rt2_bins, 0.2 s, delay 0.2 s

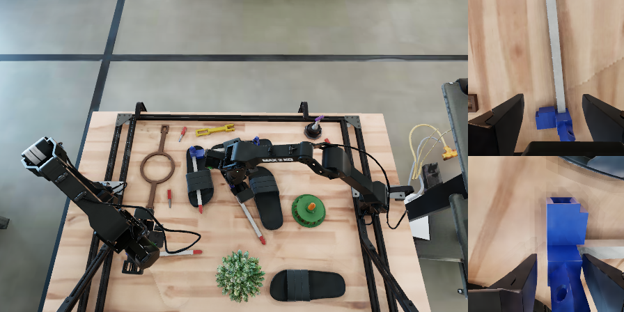R 67 22 32, -6 11 -99, -87 -49 -1, 33. L -155 277 121, -3 -8 -100, -100 5 3, 45. Camera -294 14 1054, 43 0 -90, 1 -100 0

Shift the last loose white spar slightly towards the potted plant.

0 128 128 128 128 128 128 255 124 144 123 133 126 134 107
